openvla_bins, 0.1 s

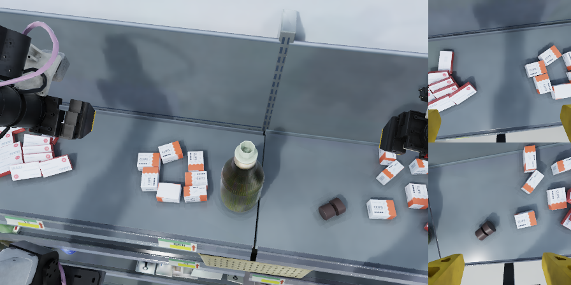R 341 11 622, 1 21 98, 96 25 -7, 62. L -276 -51 635, 11 -1 99, 97 20 -11, 94. Camera 801, 0 -51 -86

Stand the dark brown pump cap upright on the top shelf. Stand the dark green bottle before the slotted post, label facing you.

127 131 133 122 128 135 168 138 133 127 133 128 128 255
